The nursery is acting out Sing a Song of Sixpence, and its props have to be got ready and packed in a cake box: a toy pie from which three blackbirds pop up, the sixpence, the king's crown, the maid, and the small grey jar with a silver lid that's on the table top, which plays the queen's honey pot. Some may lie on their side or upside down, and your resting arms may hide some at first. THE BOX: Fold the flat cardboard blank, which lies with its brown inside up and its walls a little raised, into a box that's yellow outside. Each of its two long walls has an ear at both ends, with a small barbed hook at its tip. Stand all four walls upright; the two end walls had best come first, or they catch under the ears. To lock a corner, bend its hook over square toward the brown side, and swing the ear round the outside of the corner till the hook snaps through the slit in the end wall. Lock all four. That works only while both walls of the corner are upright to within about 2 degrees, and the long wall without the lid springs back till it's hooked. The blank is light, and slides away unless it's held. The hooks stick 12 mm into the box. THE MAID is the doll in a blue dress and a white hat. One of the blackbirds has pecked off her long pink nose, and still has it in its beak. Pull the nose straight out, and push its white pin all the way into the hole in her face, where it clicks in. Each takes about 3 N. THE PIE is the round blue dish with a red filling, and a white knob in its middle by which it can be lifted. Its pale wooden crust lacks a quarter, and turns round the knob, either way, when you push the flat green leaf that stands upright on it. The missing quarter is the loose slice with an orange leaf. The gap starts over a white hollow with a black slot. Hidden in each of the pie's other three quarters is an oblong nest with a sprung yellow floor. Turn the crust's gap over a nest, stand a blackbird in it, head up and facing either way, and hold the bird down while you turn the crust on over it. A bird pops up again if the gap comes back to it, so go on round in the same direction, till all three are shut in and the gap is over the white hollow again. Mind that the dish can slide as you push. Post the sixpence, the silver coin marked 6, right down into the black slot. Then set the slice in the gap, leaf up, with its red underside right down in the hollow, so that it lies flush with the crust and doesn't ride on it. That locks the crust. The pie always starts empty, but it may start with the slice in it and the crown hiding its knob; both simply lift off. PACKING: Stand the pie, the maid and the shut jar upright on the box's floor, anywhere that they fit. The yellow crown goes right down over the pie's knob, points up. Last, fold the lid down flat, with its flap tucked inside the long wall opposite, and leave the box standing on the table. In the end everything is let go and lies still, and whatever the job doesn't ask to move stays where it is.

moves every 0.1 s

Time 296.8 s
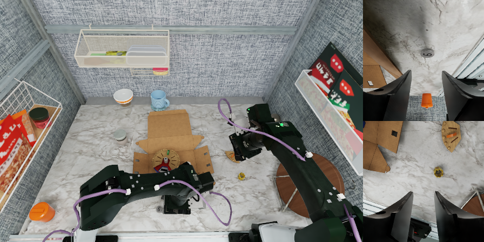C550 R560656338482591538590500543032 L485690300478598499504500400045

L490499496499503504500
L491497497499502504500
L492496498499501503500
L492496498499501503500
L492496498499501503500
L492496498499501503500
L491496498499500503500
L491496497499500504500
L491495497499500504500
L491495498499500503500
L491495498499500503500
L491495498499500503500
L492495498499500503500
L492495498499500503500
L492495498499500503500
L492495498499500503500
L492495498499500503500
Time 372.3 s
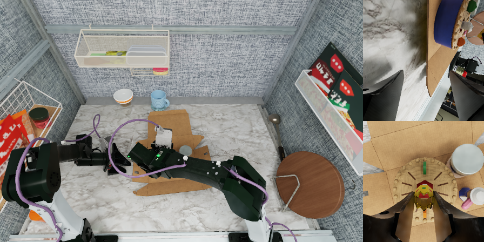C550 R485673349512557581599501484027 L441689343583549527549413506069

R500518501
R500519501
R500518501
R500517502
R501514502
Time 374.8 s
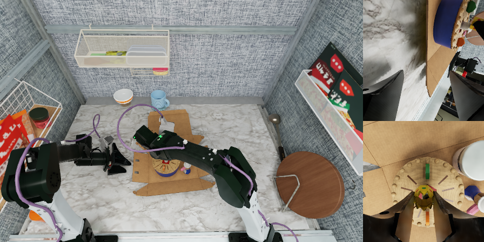C550 R484679354509579561599501484027 L441689343583549527549413507069

R502519491482499502490
R501521490484499502490
R501523489486499502490
R501522489487498501490
R501522489489498501490
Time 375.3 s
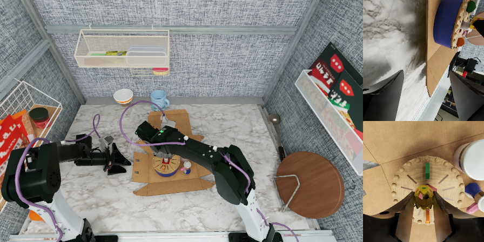C550 R484680354507583555599502484027 L441689343583549527549413507069

R501522489489498500490
R501522489489498500490
R501522489490498500490
R501522489490498500490
R501521489490498500490
R501522489490498500490
R501522489490498500490
R501522489490498500490
R501522489490498500490
R501522489490498500490
R502521490490499500490
R502521490490499500490
R502521490490499499490
R502521490490499499490
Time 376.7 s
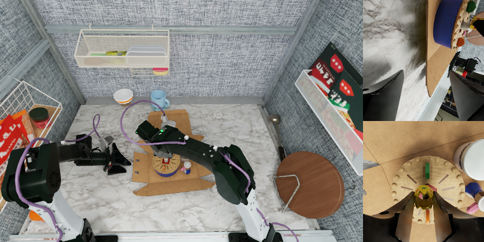C550 R484680354507583555599503484027 L441689343583549527549413507069

R502521490491499499490
R502521490491498499490
R502521490491499499490
R502516491492499499490
R501512492492498499490
R501508493493499499490
R501503494494498499490
R501500495495499500490
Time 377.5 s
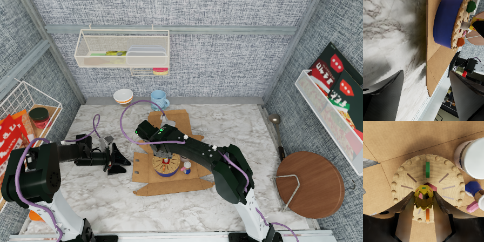C550 R484680354507585553599501484027 L441689343583549527549413507069

R501496497496499500490
R501496497497499501490
R500496497
R500497496
R501497494
R501497495
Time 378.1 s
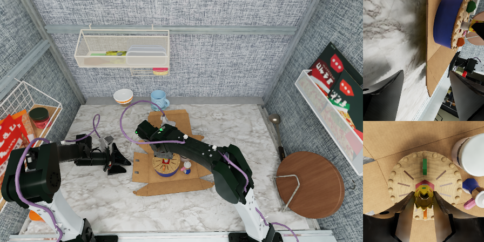C550 R485680353509586551599499484027 L441689343583549527549413507069

R501496496
R500493499
R500493499
R500493499
R500493499
R500493499
R500492499
R499491499
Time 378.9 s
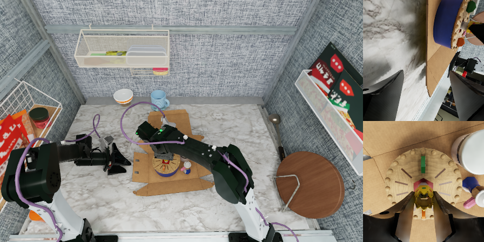C550 R486681352509587549599499484027 L441689343583549527549413507069

R499491500
R499492500
R499492500
R499492500
R499492500
R499492500
R499493500
R499493501
R499493501
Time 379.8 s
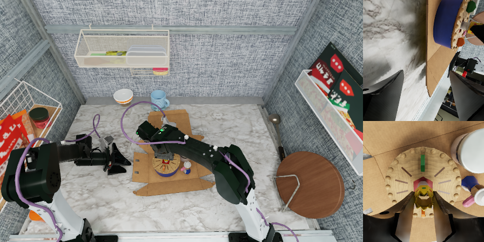C550 R486680351508587549599500485027 L441689343583549527549413507069

R498495501
R498495501
R498495501
R499495501
R499495501
R498495501
R498496501
R499496501
R499496501
R499496501
R498496501
R498496501
R498497502
R498497503
R498497503
R498497504
R498498504
R498500504
R498501504
R498502504
R498504504
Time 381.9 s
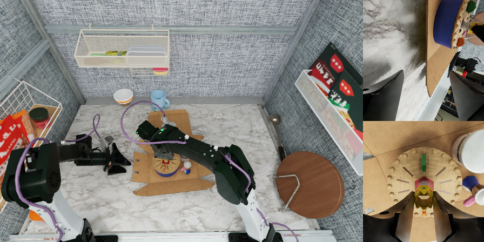C550 R485680351507587550599501485027 L441689343583549527549413507069

R499505503
R499508503
R499510503
R499511503
R499512503
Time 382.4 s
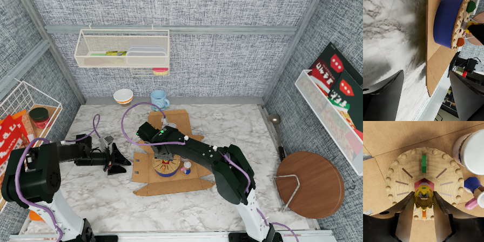C550 R485682351507586550599501485027 L441689343583549527549413507069

R499510503
R499510503
R499511503
R499510503
R499508503
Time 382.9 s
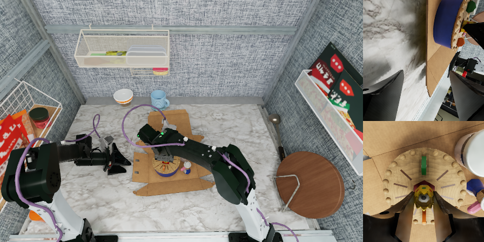C550 R485685352507586550599501485027 L441689343583549527549413507069

R499506503
R499506503
R500505502
R500506502
R500506502
R500506502
R500506502
R500506502
R500505502
R500505502
R500505502
R500505502
R500505502
R500505502
R500505501
R500505501
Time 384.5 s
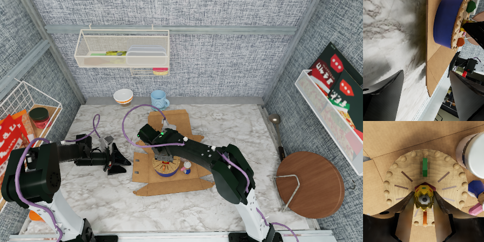C550 R485685352506586550599502485027 L441689343583549527549413507069

R500503501
hold
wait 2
R500500500500500499517
R500500500500500499517
R500491499500500499516
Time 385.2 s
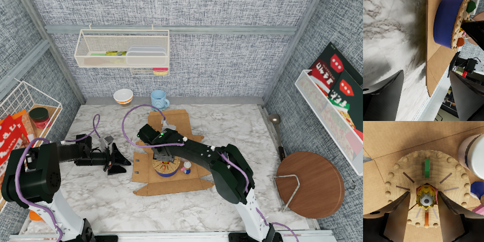C550 R484686352505586550599503485042 L441689343583549527549413507069

R502482496
R503474494
R503468493
R519464493498499504500
R534460494496498509500
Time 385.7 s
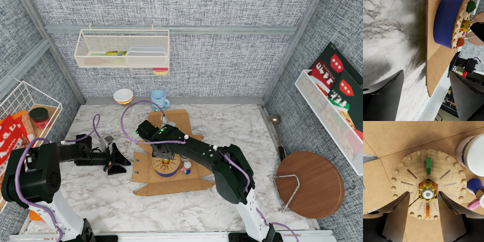C550 R486681352505587549599503485043 L441689343583549527549413507069

R553453496494496516500
R559440502495496523500
R556437504496494528500
R551442501496491529500
R541457496495488526500
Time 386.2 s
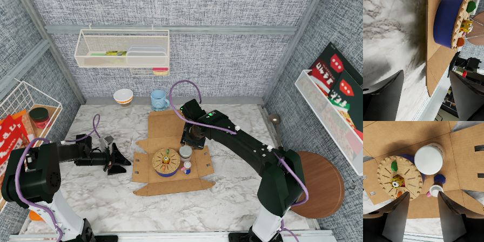C550 R512663356483589542595527481043 L441689343583549527549413507069

R534469493495486524500
R523476490496486521500
R523482489496485522500
R525482489497485524500
R517484489498487520500
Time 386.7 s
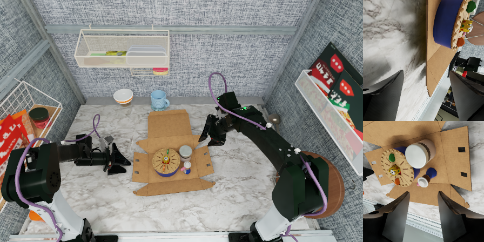C550 R529659357460585533587547484043 L441689343583549527549413507069

R516491490499486521500
R514498488499484523500
R513512487499483525500
R515523491499484525500
R505525493500484521500
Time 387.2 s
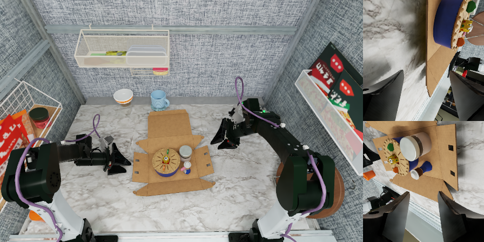C550 R539666356439575525575565489043 L441689343583549527549413507069

R498528494501484521500
R496527495503485520500
R498528495503486520500
R498521496503489517500
R497517496503490516500
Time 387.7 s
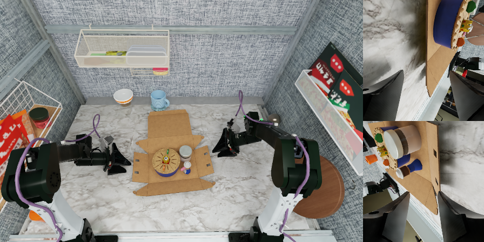C550 R542681355425564514564577496043 L441689343583549527549413507069

R496511496504491515500
R496509496503492514500
R497508495502493513500
R496504496501494512500
R496500496501495511500
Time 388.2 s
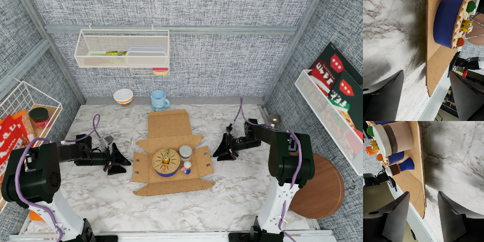C550 R543689355418557510557582502043 L441689343583549527549413507069

R495497497501496511500
R496495499501496510500
R496494500501497510500
R496494500500497510500
R495491498500498509500
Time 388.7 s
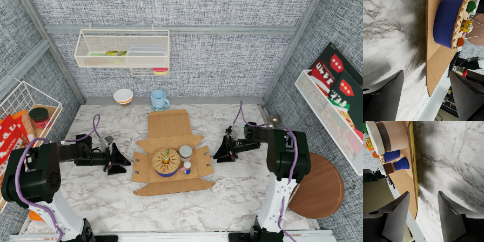C550 R544693355416553508553584505043 L441689343583549527549413507069

R495488498499498508500
R494486499500499507500
R494485499499499507500
R494486499499500507500
R494486499499500507500
R494486499498500507500
R494486498498500507500
R494486498498500507500
R494486498498500507500
R494486498498500507500
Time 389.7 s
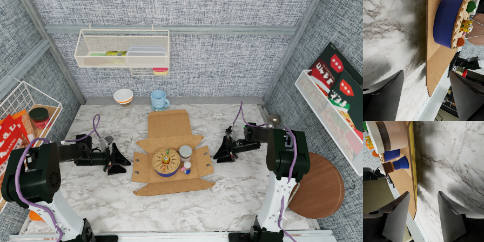C550 R544693355415552507552585506043 L441689343583549527549413507069

R494487498498500506500
R495488499499500506500
R497491500499500504500
R497492500500500503500
R498493500
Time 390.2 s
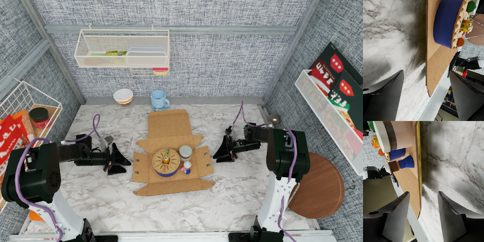C550 R543691354413549507549587505043 L441689343583549527549413507069

R498494500
R498494500
R498494500
R498494500
R498494500
R499495500
R499496500
R499496501
R500497501
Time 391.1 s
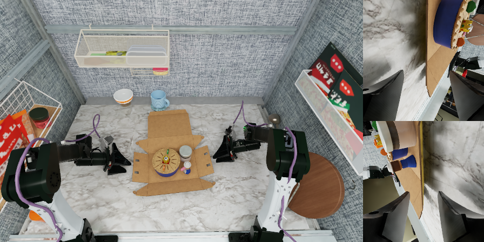C550 R542691354412547507548588504043 L441689343583549527549413507069

R500497501
R495500500500500500491 L500500500500500500464
R491502500501500500491 L500500500500500500464
R486505499501500499494 L505502500500500500476
R484507498 L509505501
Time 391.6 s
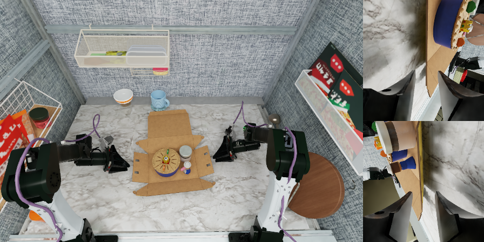C550 R542692354412547507548588504034 L441689343583549528549413506033

R480506496 L513507502
R480505498 L516508502
R486501500 L513506503
R488500501 L511506504
R489499501503501498500 L509506505499499500500
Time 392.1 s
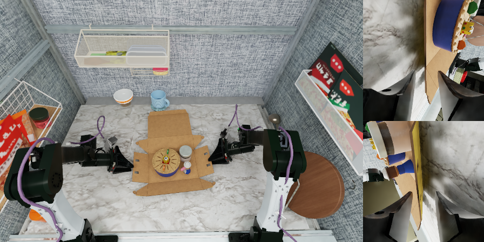C550 R537695353412548506548588502034 L446690343583548528548413506033

R487500499 L510507503
R489498499 L511508502
R492496501503500498500 L511510501
R496495502503500498500 L511511502
R497495501 L509511502
